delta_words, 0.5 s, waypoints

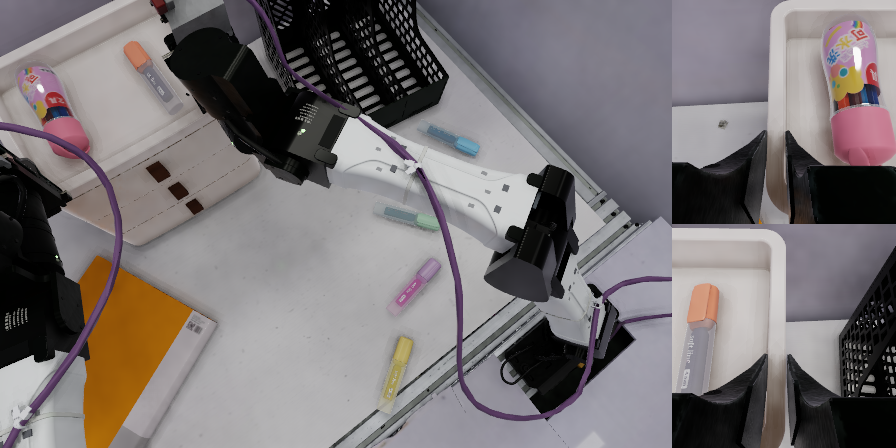R -181 482 361, -53 23 82, 84 0 55, 14. L -391 484 209, -53 22 82, 84 0 54, 14. Camera 753, -1 96 27, 100 1 0

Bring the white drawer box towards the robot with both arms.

R right 3 up 26 near 1 tipnear 2 tipright 1 close 14 L right 5 up 28 near 3 tipnear 1 tipright 1 close 14
